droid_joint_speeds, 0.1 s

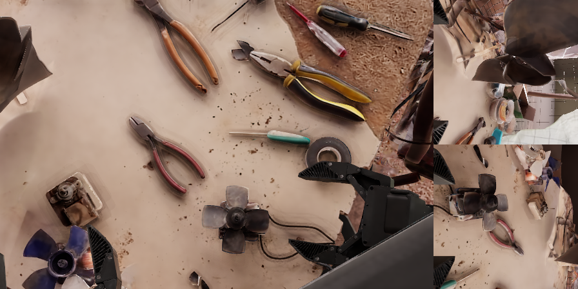R joints 60 -54 10 -145 -8 14 7, 173 -75 71, 45 69 -57, 84 -55 0, 88. L joints 72 10 8 -148 7 -2 -3, 267 230 178, 95 -13 -27, -14 -99 -3, 108. Camera 169 47 811, 17 -7 -98, -39 -92 0

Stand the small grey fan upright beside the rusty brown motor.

[-0.21, -0.02, 0.32, 0.16, 0.22, -0.12, 0.09, 0.21, 0.00, 0.00, 0.00, 0.00, 0.00, 0.00, 0.00, 0.00]
